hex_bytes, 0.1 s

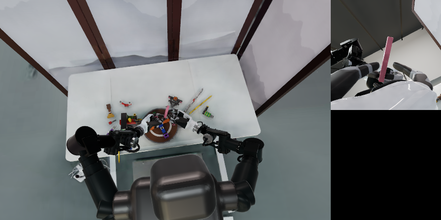R 7 1043 382, -79 -62 5, -28 42 86, 21, tips -30 132 183, -35 170 191, -34 130 137, -57 133 135, -75 133 133. L -21 1053 361, 96 -6 29, -21 53 82, 9, tips 45 134 179, 52 160 187, 48 129 136, 70 130 131, 89 132 128. Camera 1244, -1 93 36, 100 2 0

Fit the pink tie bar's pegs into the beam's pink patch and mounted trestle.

7F87FC801800800800B78800800800800800800800800800800800800800800800800800800800800800FFF800800800800800800800800800800800800800800800
